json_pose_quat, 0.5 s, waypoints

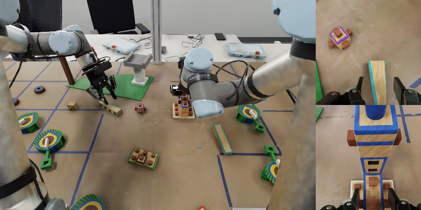R 545 -138 93, 52 -1 -85, -3 -100 -1, 46. L 542 195 72, -29 -40 -87, -81 58 1, 46. Camera -67 -31 587, 74 2 -67, 2 -100 -1
{"right": {"position": [0.545, -0.138, 0.093], "rotation": [0.000, 0.962, -0.014, 0.273], "gripper": 0.046}, "left": {"position": [0.542, 0.195, 0.072], "rotation": [0.228, 0.442, -0.860, 0.113], "gripper": 0.046}}

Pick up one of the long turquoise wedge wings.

{"left": {"position": [0.527, 0.172, 0.024], "rotation": [0.232, 0.446, -0.857, 0.112], "gripper": 0.052}}
